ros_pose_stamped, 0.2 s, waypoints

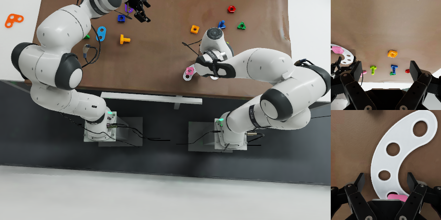R 311 -196 13, -1 0 -100, -100 -7 1, 80. L 505 110 209, 4 -55 -83, 100 7 0, 84. Camera -204 -13 1178, 20 1 -98, 6 -100 0
right_pose: {position: {x: 0.3108, y: -0.1965, z: 0.0133}, orientation: {x: 0.733, y: -0.680, z: -0.005, w: 0.005}}
right_gripper: {position: 0.0799}
left_pose: {position: {x: 0.5050, y: 0.1102, z: 0.2088}, orientation: {x: 0.653, y: 0.700, z: -0.198, w: 0.212}}
left_gripper: {position: 0.0844}

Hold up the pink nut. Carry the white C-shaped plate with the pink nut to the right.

right_pose: {position: {x: 0.3060, y: -0.1981, z: 0.0660}, orientation: {x: 0.729, y: -0.684, z: -0.001, w: 0.000}}
right_gripper: {position: 0.0804}
left_pose: {position: {x: 0.5051, y: 0.1101, z: 0.2090}, orientation: {x: 0.653, y: 0.700, z: -0.197, w: 0.212}}
left_gripper: {position: 0.0839}
